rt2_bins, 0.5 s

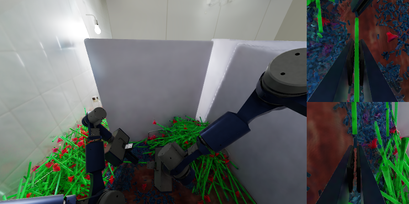R 432 14 50, 55 31 -77, 82 -3 57, 3. L 434 107 67, -7 -59 -81, -99 -4 11, 5. Base. Camera 111 0 596, 87 3 -49, 2 -100 -1

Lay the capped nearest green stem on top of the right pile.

0 128 128 128 128 128 128 255 128 123 128 128 128 128 255 128 128 128
